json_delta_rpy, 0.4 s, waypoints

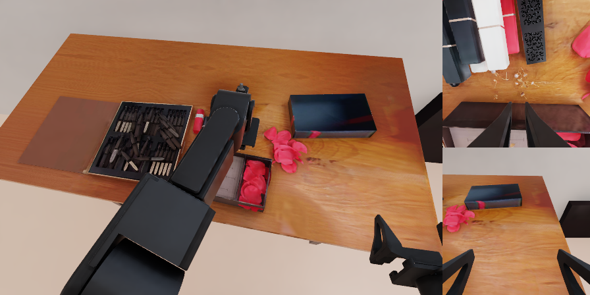R 440 -222 113, 93 2 -36, 1 -100 -1, 99. L 602 108 49, 11 1 -99, -8 -100 -2, 15. Camera 326 63 557, 45 13 -88, 15 -99 -7

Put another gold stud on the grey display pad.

{"left": {"position": {"x": 4.6, "y": -3.3, "z": -6.0}, "rotation": {"roll": -0.5, "pitch": 0.7, "yaw": 0.2}}}
